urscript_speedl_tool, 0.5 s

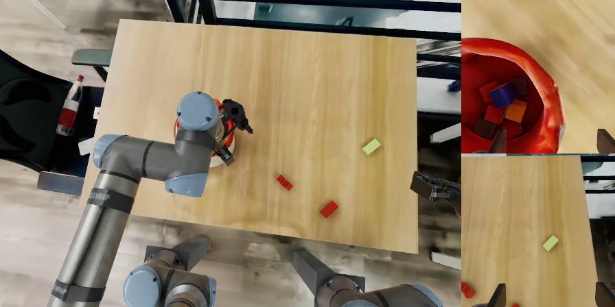R 395 612 61, 5 88 47, 99 1 -12, 87. L -95 787 174, 0 100 0, 61 0 -79, 87. Camera 1027, -7 98 19, 100 7 0

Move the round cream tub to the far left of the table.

speedl(in_tool([0.000, 0.000, 0.000, 0.00, 0.00, 0.00]), a=5) # right
rq_move(0) # right
speedl(in_tool([0.000, 0.000, 0.058, 0.01, 0.01, 0.00]), a=5) # left
rq_move(56) # left
